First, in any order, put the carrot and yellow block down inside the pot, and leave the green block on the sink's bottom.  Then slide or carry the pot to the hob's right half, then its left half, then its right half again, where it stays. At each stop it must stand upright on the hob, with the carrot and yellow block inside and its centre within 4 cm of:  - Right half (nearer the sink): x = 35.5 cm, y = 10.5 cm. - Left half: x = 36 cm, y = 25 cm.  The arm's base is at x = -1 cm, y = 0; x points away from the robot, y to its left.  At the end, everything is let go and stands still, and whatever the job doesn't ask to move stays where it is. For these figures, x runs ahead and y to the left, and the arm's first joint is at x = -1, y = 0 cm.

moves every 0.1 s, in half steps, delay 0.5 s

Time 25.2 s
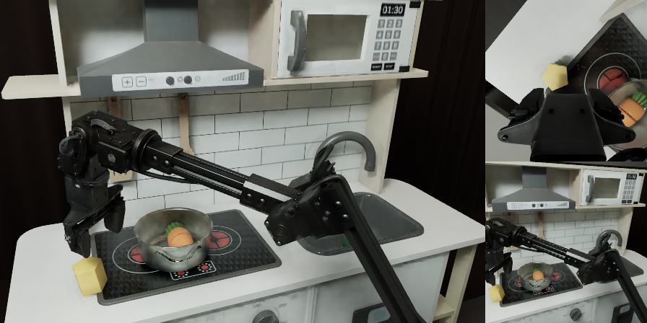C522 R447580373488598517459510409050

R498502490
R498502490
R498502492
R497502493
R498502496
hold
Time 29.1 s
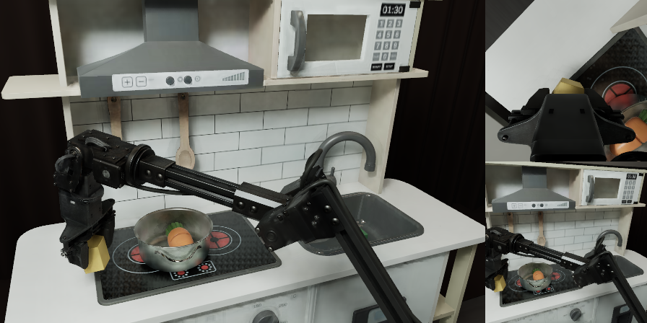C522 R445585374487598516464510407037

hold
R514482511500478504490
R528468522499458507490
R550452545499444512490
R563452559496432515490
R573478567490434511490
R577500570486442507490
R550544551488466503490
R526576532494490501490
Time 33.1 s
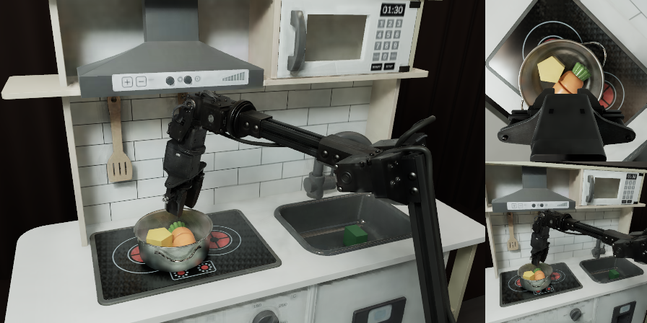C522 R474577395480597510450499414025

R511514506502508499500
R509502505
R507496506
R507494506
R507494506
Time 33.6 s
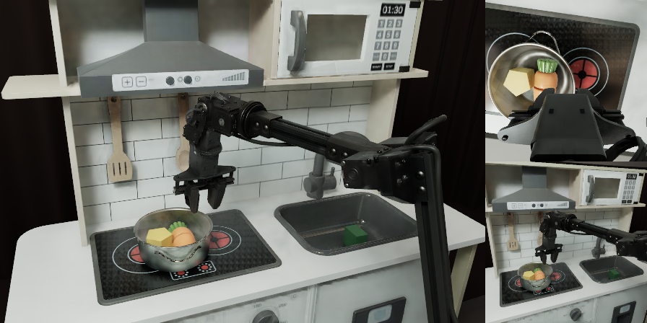C522 R482579400489598516413498451025

R507494506
R506496504
R504498503
hold
hold
hold
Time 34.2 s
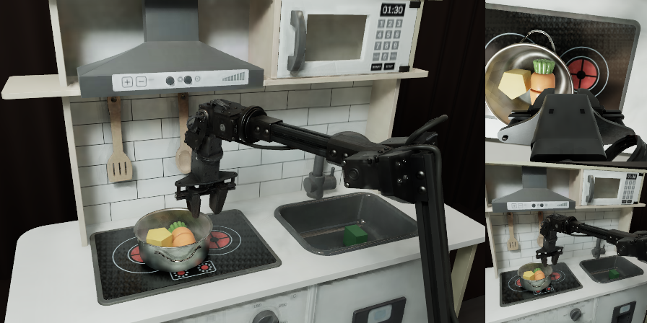C522 R483581401490598516412498453025

R500522500499500498500
R501544502
R502544499
R502532499
R500522500
R500518500
R500512500498500496482
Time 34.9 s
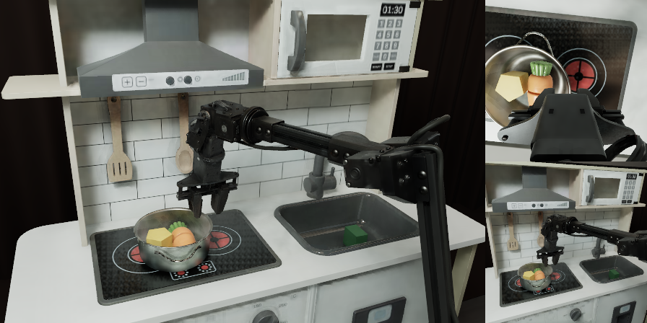C522 R483582401490598517412499453025

R500508500496500497482
R499506498497500499491
R499506498
R501506497
R499504498
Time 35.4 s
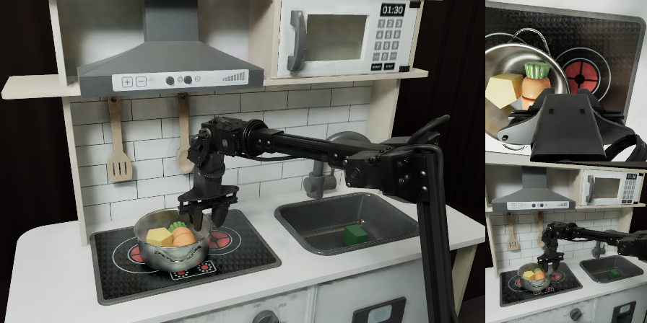C522 R483587401490598518412499453021

R500504500
R499504498
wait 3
R514498507498498501500
R533494513499498503500
R565494529
R588494543
R589494544
R583496541
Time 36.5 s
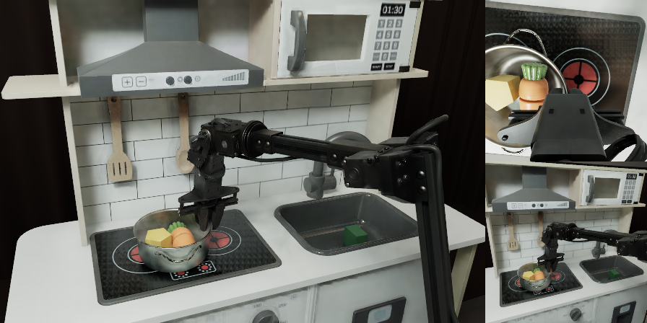C522 R483588402490598518411499454007

R559496528
R541494521
R523496511
R517496508
R508496503501500502517
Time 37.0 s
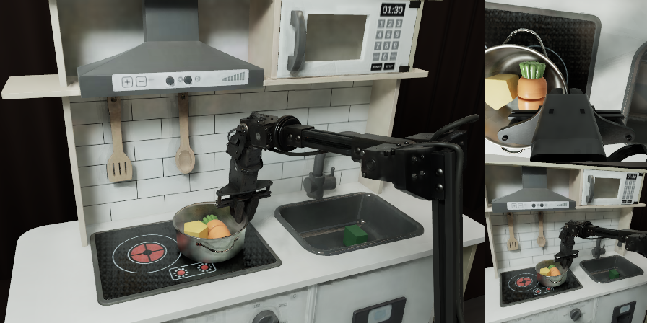C522 R499588409491598517412500452008

R505496502501500502517
R503494501503500501511
R499496498
R499496498
R498494501
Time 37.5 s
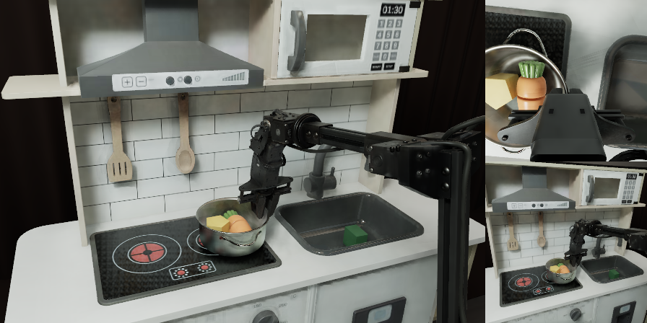C522 R506588413491598517411500454010

R498494501
hold
hold
hold
hold
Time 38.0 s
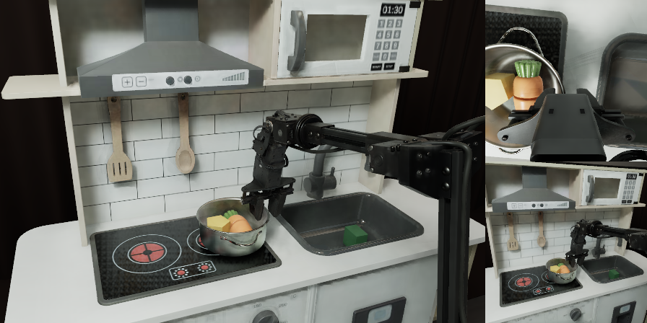C522 R507588413491598517411500454024

R500498500501500502483
R500498500500500500483
R499500498500500500492
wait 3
R479502492
R457502485498498496500
R428502474
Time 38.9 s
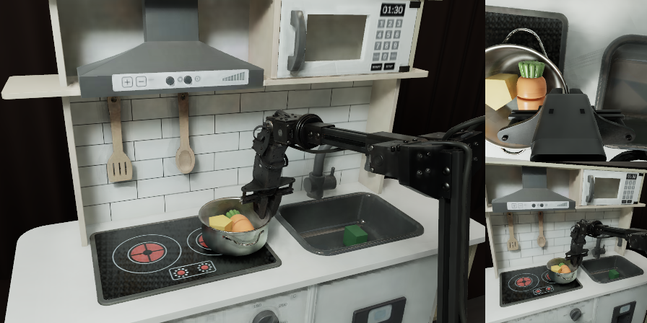C522 R507588413491598517411500454008

R400504461
R388506453
R386506449
R399508454
R413508459
R437508470
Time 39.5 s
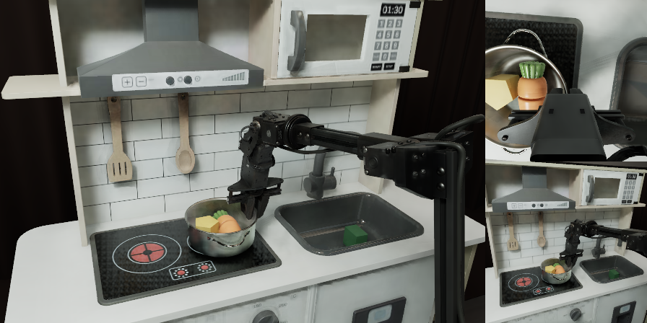C522 R499588411489598518410498455007

R456508476500498496500
R475508485
R482506489
R489506492498500496518
R494506492498500496518
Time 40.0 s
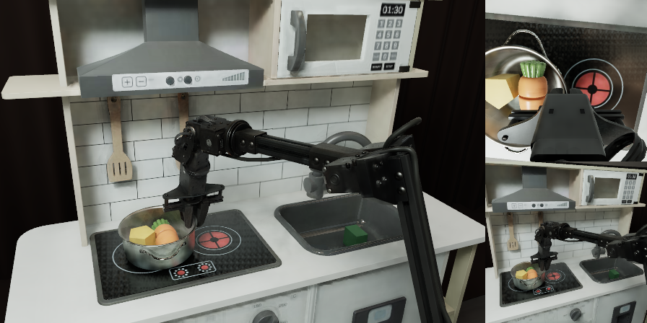C522 R476587402488598517411498454007

R497506493499500498511
R497502495
R497502495
R498502496
R499504498
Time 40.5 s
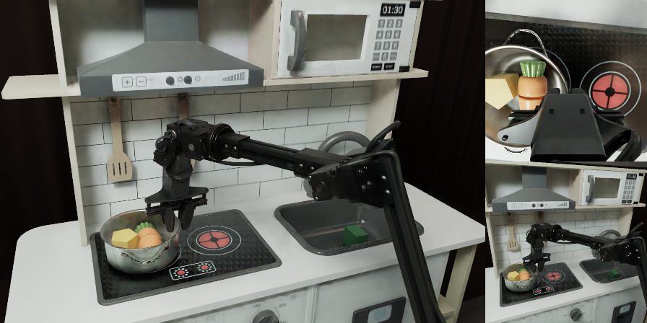C522 R471588400489598517412498453018

hold
hold
hold
hold
R500500500500500500483
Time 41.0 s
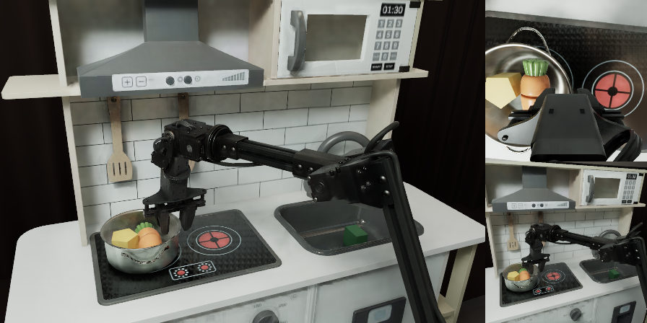C522 R470588399489598517412498453024

R500498500500500500483
R502500499499500498491
hold
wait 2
R521498508499500503500
R542496518
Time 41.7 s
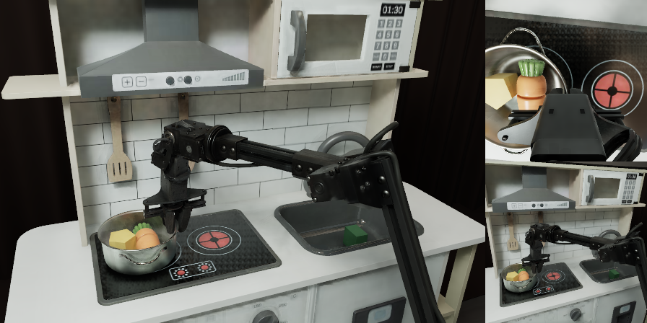C522 R471588399490598517411499454007

R572496531
R595496544
R612496551502506504500
R615494552503506505500
R605496546502506504500
R594496540502508504500
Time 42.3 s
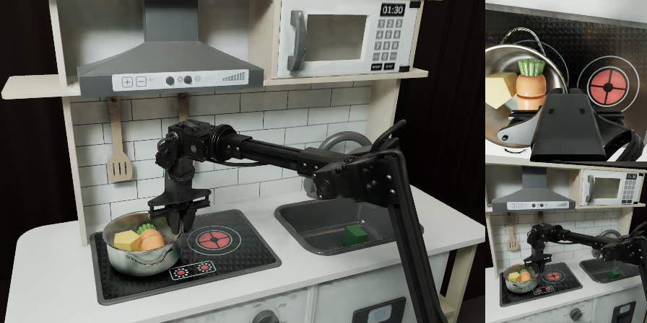C522 R474588399491598516413500451007

R567496530504506503500
R548498522
R532498516
R523498511
R513498509502502504517
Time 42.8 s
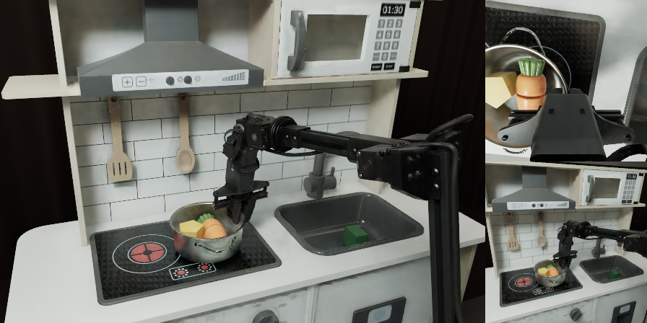C522 R498588409491598516413500451007

R511500508502502504517
R508498507504502503512
R504498505
R503498505
R503498505
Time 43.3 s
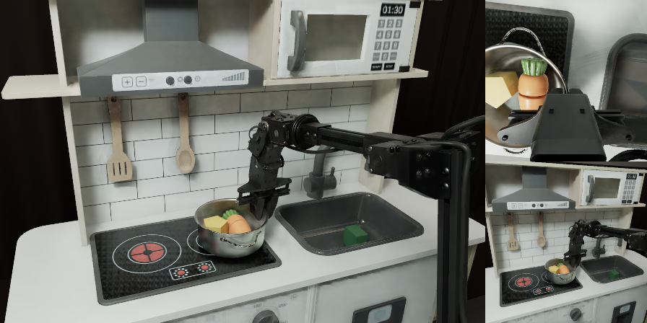C522 R506588412491598516412500453010

R503496505
R504498503
hold
hold
hold
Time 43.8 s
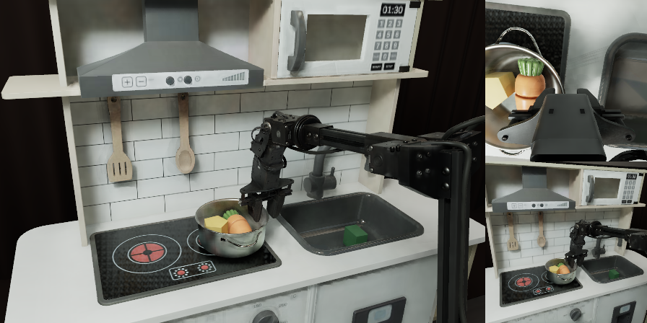C522 R506589412491598517412500453024

hold
R500470500
R500440500
R507436477499500498526
R512446455499500498526
R520458440499500498515
R527468435
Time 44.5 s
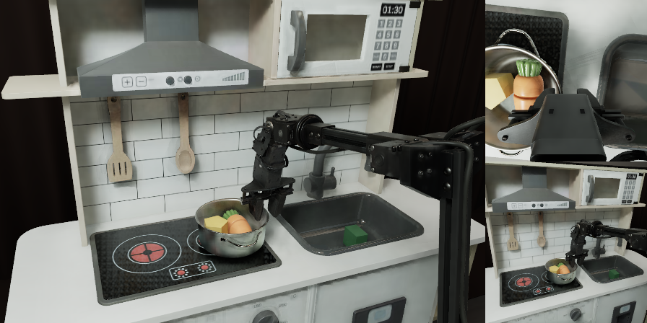C522 R507588413491598517412500453024

R522476448
R513482461
R504492476
R500498487
R497500493
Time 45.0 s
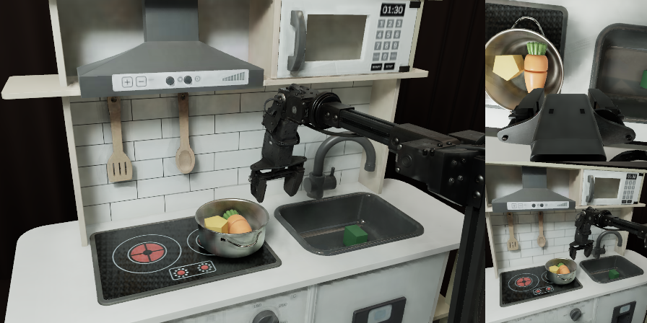C522 R511576406490598518412500453050

R497500495
R497502495
R497502495
R498500496
hold
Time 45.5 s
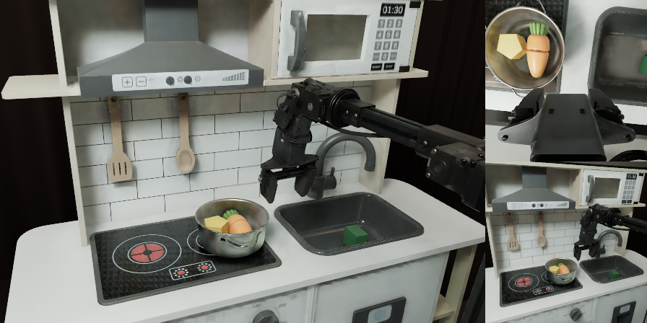C522 R513572400490598519412500453050

hold
hold
hold
hold
hold
hold
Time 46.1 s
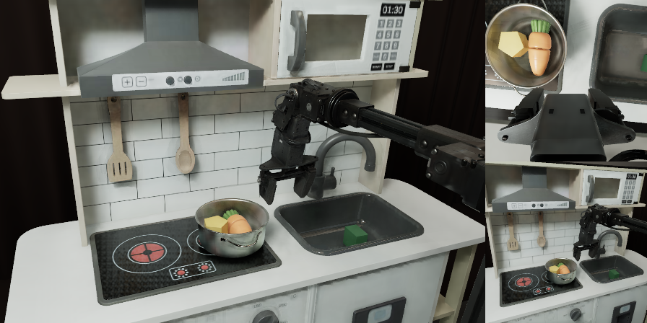C522 R513573399490598518412499453050

hold
hold
hold
hold
hold
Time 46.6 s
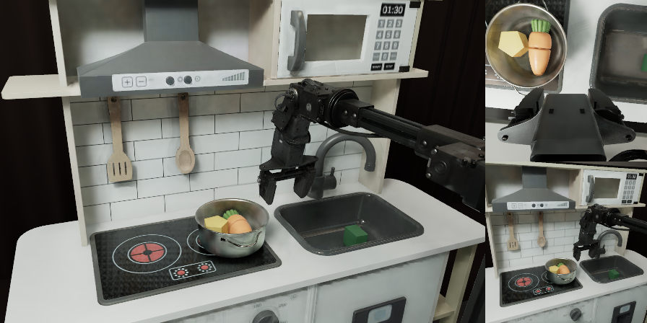C522 R513573399490598518412499453050

hold
hold
hold
hold
hold
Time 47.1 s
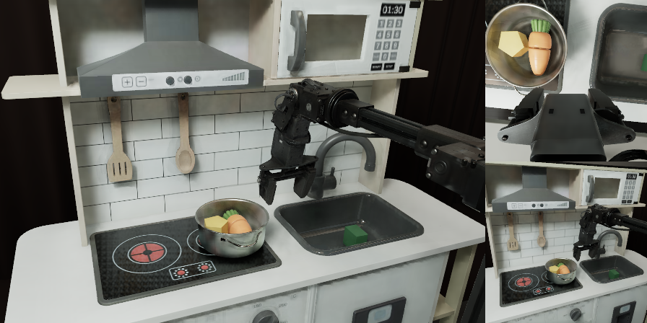C522 R513573399490598518412499453050

done
